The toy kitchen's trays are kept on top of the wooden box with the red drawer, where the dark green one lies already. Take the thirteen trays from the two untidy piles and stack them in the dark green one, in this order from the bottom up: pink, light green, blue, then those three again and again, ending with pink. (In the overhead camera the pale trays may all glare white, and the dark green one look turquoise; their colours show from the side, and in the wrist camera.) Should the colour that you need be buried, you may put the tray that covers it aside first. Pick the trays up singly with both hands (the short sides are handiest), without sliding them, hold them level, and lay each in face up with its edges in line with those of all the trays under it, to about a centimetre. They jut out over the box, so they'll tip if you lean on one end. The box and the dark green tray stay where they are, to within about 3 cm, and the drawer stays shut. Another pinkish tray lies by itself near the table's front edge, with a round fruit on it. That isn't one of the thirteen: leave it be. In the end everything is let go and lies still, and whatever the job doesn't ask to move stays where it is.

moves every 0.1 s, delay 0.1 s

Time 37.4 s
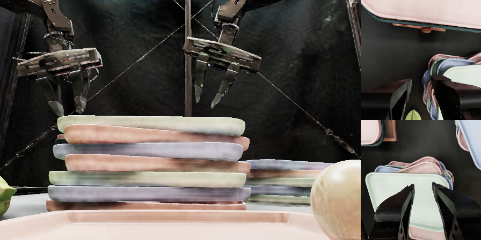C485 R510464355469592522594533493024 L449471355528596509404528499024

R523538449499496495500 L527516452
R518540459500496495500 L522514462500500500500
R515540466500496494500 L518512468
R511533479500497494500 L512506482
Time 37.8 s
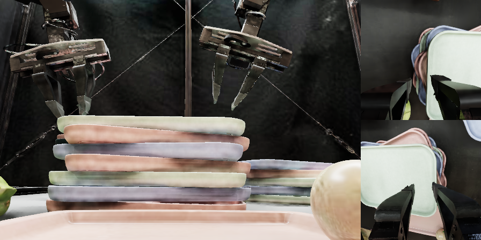C485 R515470340467592521594535494024 L457477339527596508404527498024

R509526488500498494500 L507501492
R508522494500499494500 L504498498
R508521494500499493500 L504497499
R508520494500498493500 L504497499
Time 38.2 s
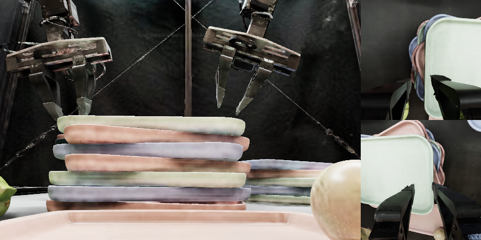C485 R516472338466592521593535495024 L459479336526596508404526498024

R508520495500498493500 L504497499
R506518495500498494500 L502498499
R504513496500499496500 L502499499
R502508498
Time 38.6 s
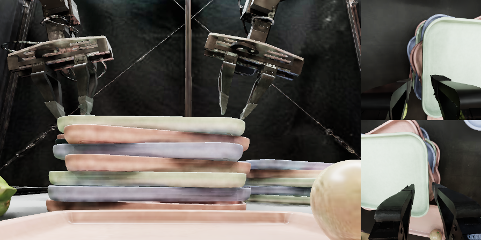C485 R517476337470593520595532496024 L459478336527596508404527498024

R501504498
R500502499
hold
hold
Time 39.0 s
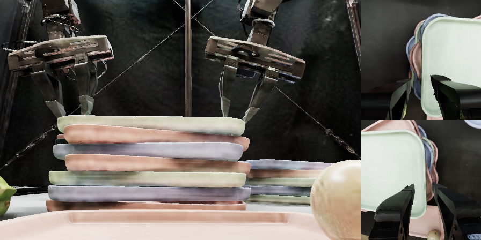C485 R518477336471594520595530496024 L460478336527596508404527498024

hold
R498505500 L501506500
R497511500 L503511500
R497514500 L503515500
R497515500 L500518500
R497513500 L499517500
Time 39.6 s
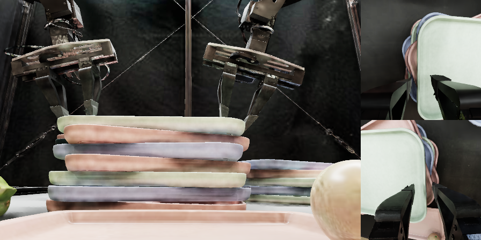C485 R517481336471594520595530496024 L462481336529595508404529498024

R497512500 L498515500
R498509501500500501494 L497512500500499502494
R499506501500500501494 L496511500500499502494
R499504501500500500489 L495508500500500501489
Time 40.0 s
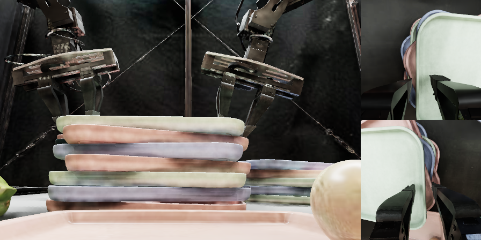C485 R516484336471593520595530497021 L463484336528596508404529498021

R500504501500500500491 L495506500500500501492
R500503501500500500495 L495504500500500501495
R500503501 L495504500
R501502501 L496504500
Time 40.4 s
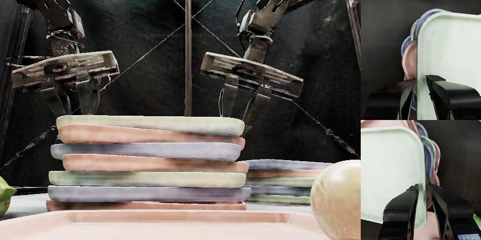C485 R516485336470593520595531497012 L463485336529595508404529498012

R501503501 L495504500
R501503501500500499489 L496503500500500501489
R501503501500500499489 L498501500500500501489
R499502500 L498502500500500501495
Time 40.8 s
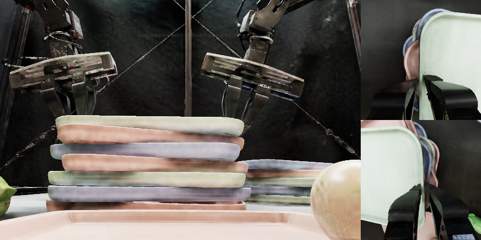C485 R516485336471593520595530497004 L462485336528596509404528498006

L499502500
L499502500
R499502501
R499494500 L499495500
R499487500 L500489500
R494477506 L496479507
R490469513 L491471514
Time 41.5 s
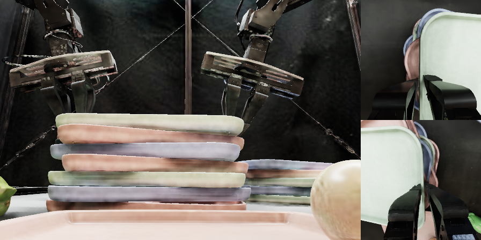C485 R516484336472594520596530498004 L462484336527596508404528498005

R484462525500502502497 L485465525500500500496
R481459533500502502497 L483462534
R476461541500503502497 L478464542500500499496
R474464546500503501497 L475467547
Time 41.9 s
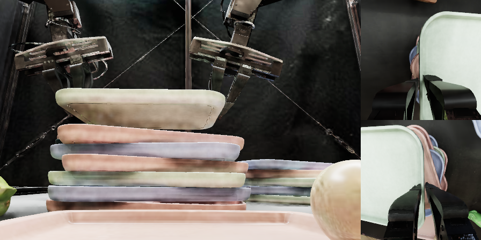C485 R511473343472594520596530497004 L456474344527596507404527500005

R472471552500503501497 L473473553500500499496
R471476556 L472479557
R470485560500503502497 L471487560500499499496
R470489561500503502497 L472491562500500498496
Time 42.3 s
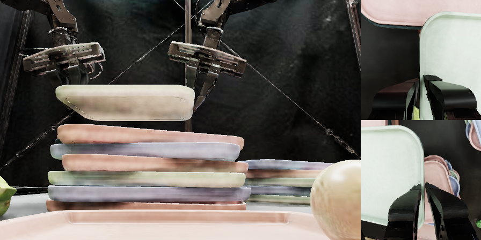C485 R501466359472594520596529495004 L447467361527596506404527502005

R471495561501503502497 L473497562
R473497561 L474500561
R476501556 L477504556501499498496
R478503553 L480506553
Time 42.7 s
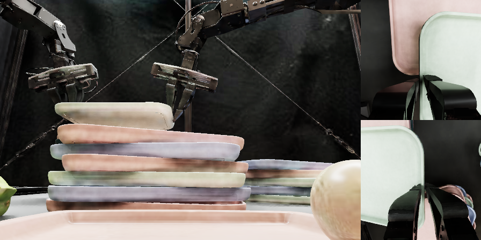C485 R491468378473594521595529493004 L437468381527596505404527504005

R483504545501502502497 L483507545
R486503539 L487506539502499498496
R493497525 L493500525
R497491515 L498495515502499498496
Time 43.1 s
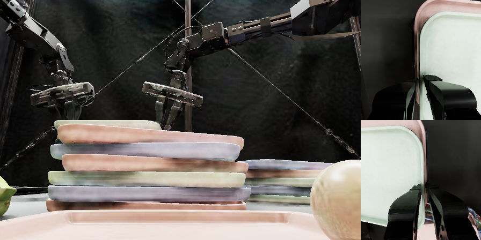C485 R485473391473594520595529492005 L431473394527596504404527504005

R500488510 L501491509503499498496
R501488509 L501491508503499498496
R501488508 L501491507503499498496
R500487508 L500491507503499498496
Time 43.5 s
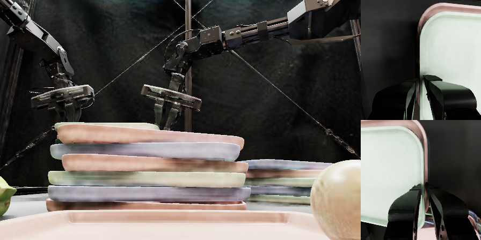C485 R485473392474594521596528492005 L431474396527596504404527504005

R501489507 L500492506
R500490504 L500494504
R500492503 L500496503
R500493501 L500497502
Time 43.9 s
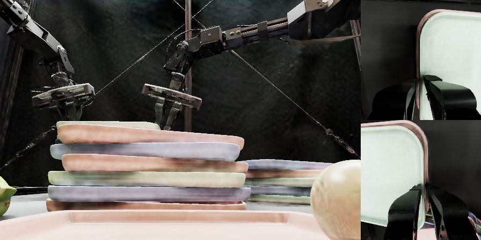C485 R485472394473594521595529492005 L431472397528596505404528504005

R501495502 L500498501
R500495501
R500496500
R500497500
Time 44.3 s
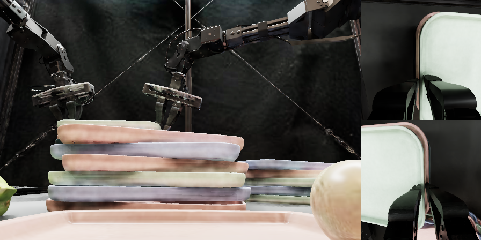C485 R485472394473594521595530492005 L431471398529595506404529504005

R500497500
hold
hold
hold
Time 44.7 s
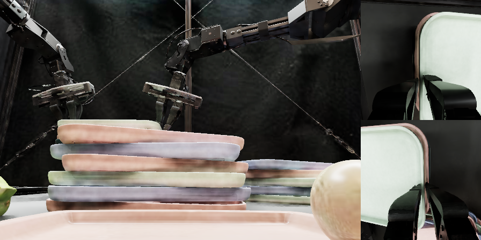C485 R485471394472594522595530492004 L431471398529595506404529504005

hold
R500505500 L501505500
R501511501501501499497 L501509501501501499496
R501514500 L502513501
R501517499 L502515499
R502514499 L501512497
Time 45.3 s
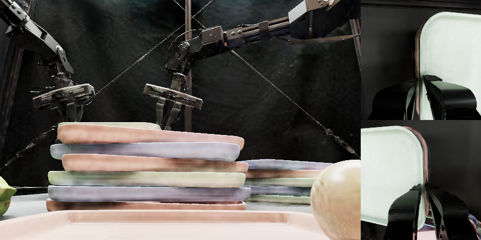C485 R485472395472593523595531491004 L431473399530595509405530505005

R501510498 L501509497
R501506498500500498514 L500506497499500500514
R501505497500500498510 L500506496499500500510
R503491497500499498512 L498497496498500500511
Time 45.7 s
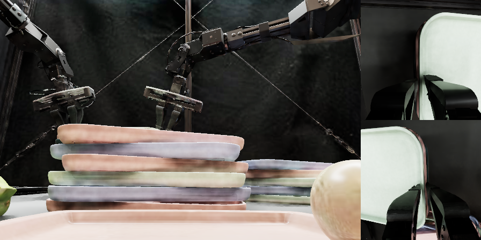C485 R485474395472593523595531490010 L431474399530595509405530505010

R505478497500499498505 L495488496498500500505
R513476497501497499509 L500478497499499500510
R521483498501495499507 L505470498501497500507
R532493498500494499500 L519472495501496500500
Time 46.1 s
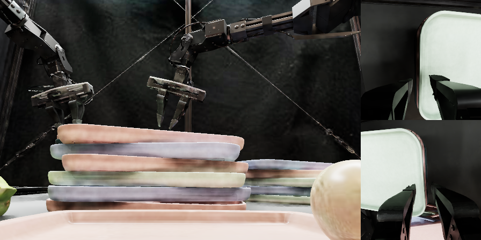C485 R488466395472593524595531491022 L430470398530595507405530503022

R540502499499494498500 L532474491502497500500
R547507499499493498500 L547478488502497500500
R552511498499491498500 L554481486502496500500
R556515497499491497500 L561486485501496500500
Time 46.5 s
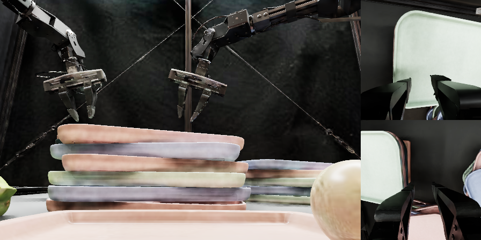C485 R503462395470593522595532497024 L441462395529595510405530495024

R558517498499491497500 L564491484501496501500
R561520497498490497500 L567495484501495501500
R562523496498490497500 L568497484502494501500
R563524497497491497500 L569501484502494501500
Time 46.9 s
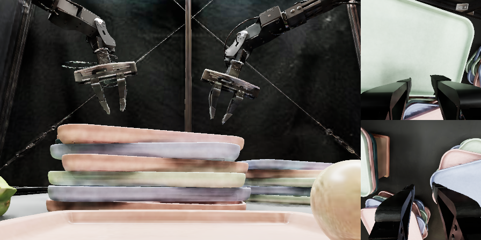C485 R524462395467592520595532508024 L463459390528595512406529485024

R563525497497491497500 L568505484502494501500
R562529496497490497500 L567510484502494501500
R561531496497490497500 L566514483502493501500
R558532496496491497500 L564520483501494501500
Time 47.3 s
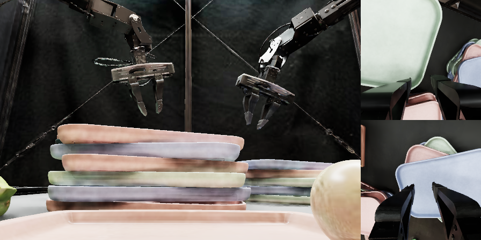C485 R547466395466592517593531520024 L486462386525596516408528474024

R556533496496492498500 L562524482501494501500
R551534495495492498500 L558529484502494501500
R547535495495493498500 L555531483502495500500
R540535494495493498500 L549532484502496500500
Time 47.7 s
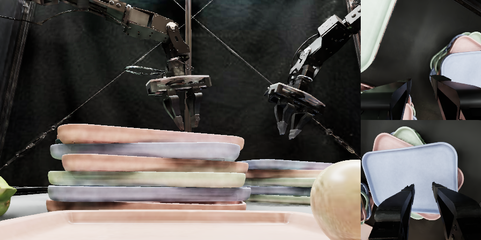C485 R567472395465593514591530529024 L507473381522596518410527465024

R536536494495493498500 L546531485502496500500
R526535494495494498500 L538525487502497500500
R519533493494495499500 L531520488502498500500
R510527493494497499500 L519509492
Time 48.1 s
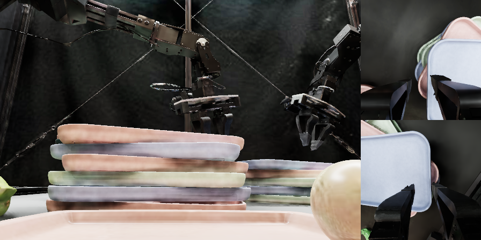C485 R579479395465593512589529536024 L521486378520596520413526459024

R504522493494498499500 L509499494
R500519493494499499500 L504493496
R499518493494499499500 L503492496
R499517493494498499500 L502493496
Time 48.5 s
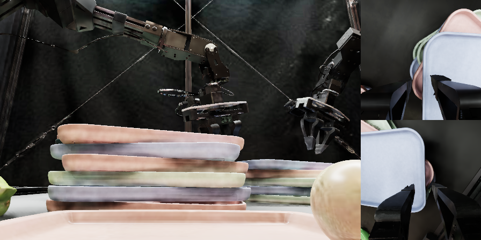C485 R581481395464593512588529536024 L524488377519596520413526458024

R499518493494498499500 L502493496
R499512495495499499500 L502493495
R500507496497500499500 L502494496
R500504497 L501495498
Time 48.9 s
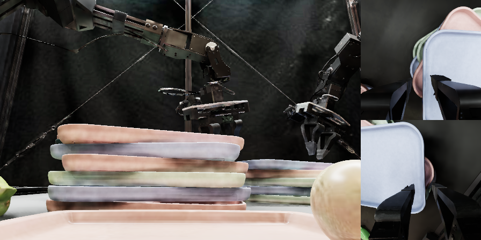C485 R581484394465593508588530536024 L524488376519596521413526459024

R499502499 L501494501
L501495502
L500495501
L500495501
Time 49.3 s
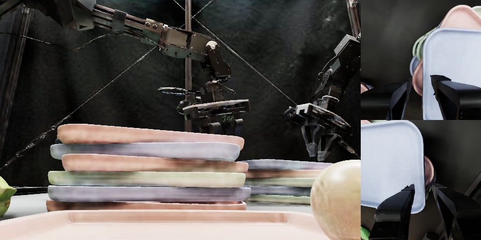C485 R581485394465594507588530535024 L525488375519596521413527460024

L500497501
hold
hold
hold
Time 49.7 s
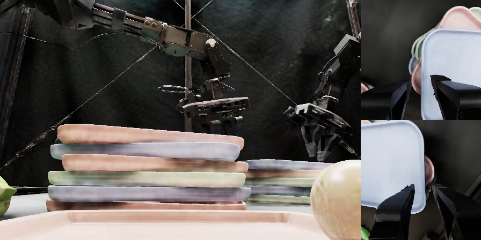C485 R581485393465594507588530536024 L525487376520596521413527460024

R499505500 L501507500
R498510499500499500500 L503514501499499500500
R497514498 L503521500
R497515497 L502527500
R497513498 L502529500
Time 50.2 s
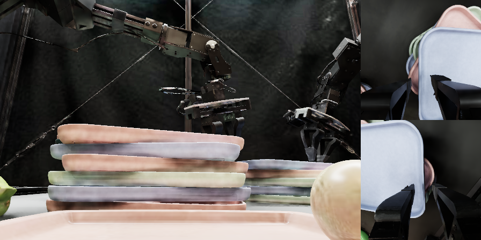C485 R580488394466594507589530536024 L526488376522595522414529459024

R498511498 L499529499
R499509498500499500494 L498526499499500503494
R499507498500499500494 L497523499499500503494
R499504498500499500489 L496521500499500503489
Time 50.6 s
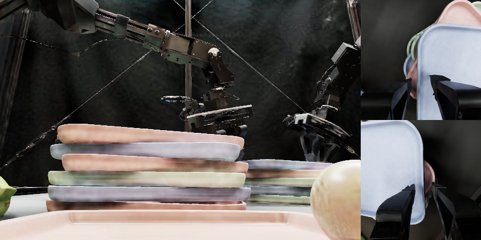C485 R579492394466594507588530536021 L528492376523595522414530459021

R500502498500499500492 L496518499499500503492
R500502497500499500495 L495517499499500503495
R501501498 L495516499499500503500
L495516499499499503500
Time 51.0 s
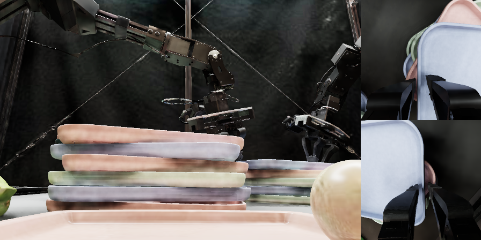C485 R579492393466594507588530536012 L528493376523595522414530459012

L495515500499499503500
R500500499500500500489 L496512500500500503489
R500500500500500500489 L496511500500500503489
L496511499499500503495
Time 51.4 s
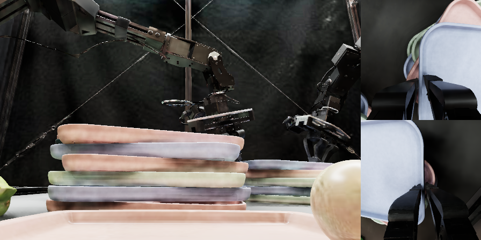C485 R579493393466594507588529537004 L528493376523595522414530459005

L496511499
L496511500
R499493500 L496497500
R499488499 L497482500
R493478500500502500497 L490472503499501502496
R487470503501503500497 L483468507500502500496
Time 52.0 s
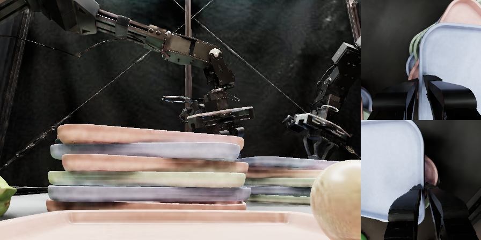C485 R578491392466594505588530536004 L527492375520596521413527459005

R477463505502504500497 L472460512500503499496
R470458505503505501497 L465456515500504499496
R463456505503506501497 L458453516500505499496
R458455505503506501497 L452452516500505499496
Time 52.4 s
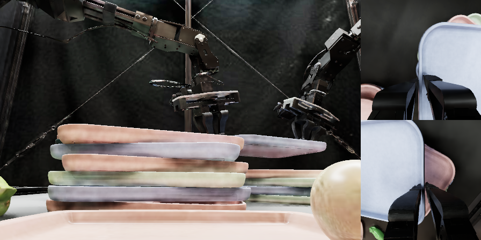C485 R570481391466594506590530530004 L518481378521596519410526465005

R452456505503507501497 L447455517500506498496
R450458505503507500497 L444457517500506498496
R446465505502508500497 L441464518500506498496
R443470505502508500497 L438469518500507498496
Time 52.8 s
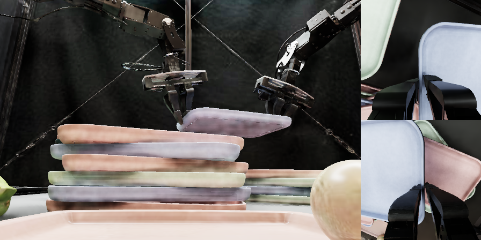C485 R553467391467594510593531522004 L500467383522596518407527474005

R440477505502508500497 L436477518500507499496
R439483505503509500497 L436482518500507498496
R438489505503509500497 L435490518500507498496
R437493505503509500497 L435495517500507498496
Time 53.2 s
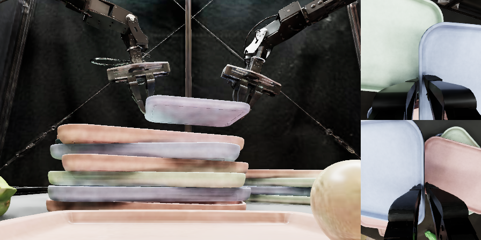C485 R531461390468594513594531511004 L477460388524596515405527485005

R437498506502508500497 L436501517500507499496
R438500506502508500497 L437505516499506499496
R441503507503508500497 L440509516499506498496
R443504506503508500497 L444510515500506498496
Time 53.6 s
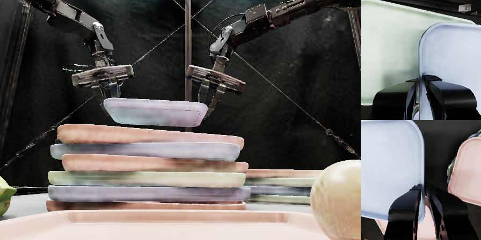C485 R508462390469594516595531501004 L454461394526596512404527495005

R450506507503507500497 L450513514500505498496
R455506507503506500497 L456514512500504499496
R465506507503505500497 L466514510500503499496
R472505507503505500497 L473514508500503499496
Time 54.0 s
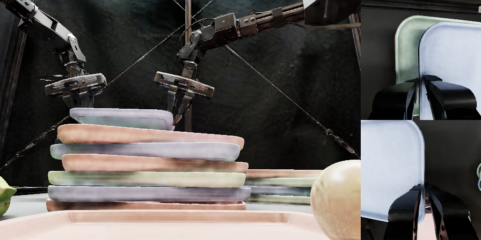C485 R490466390471594519595530494005 L436466398528596510404527503005

R485500507503503500497 L485508506
R494494507502502501497 L494503503
R500492508 L500500502
R501491507 L501500503
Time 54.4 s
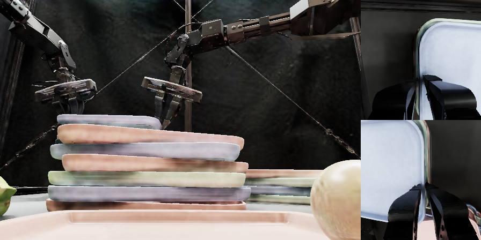C485 R484469390472594520595530492005 L431469400528596510404527505005

R501491508503501501497 L500500502
R501491507503501501497 L501500502
R501493506
R501493506
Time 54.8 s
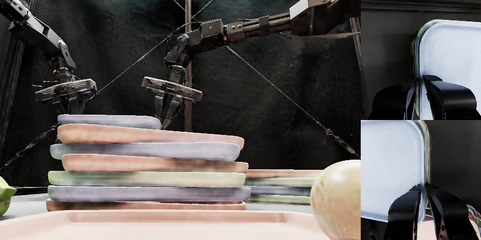C485 R485469391473594520595529492005 L431468400528595510404528505005

R501494505
R500494504
R500494503
R500495502
